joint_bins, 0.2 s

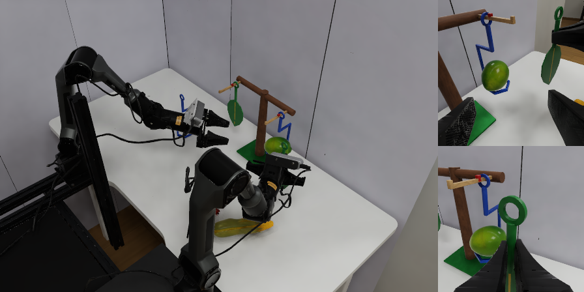R joints -2 95 -25 -29 -64 11, 390 -220 220, 91 41 -8, 41 -91 -1, 8. L joints -42 100 -45 7 -37 -4, 349 -23 217, 67 -70 -24, -72 -70 1, 77. Camera -341 -748 1080, 50 54 -68, 74 -68 0

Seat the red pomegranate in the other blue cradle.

152 130 126 148 130 120 0 123 116 146 117 122 136 241
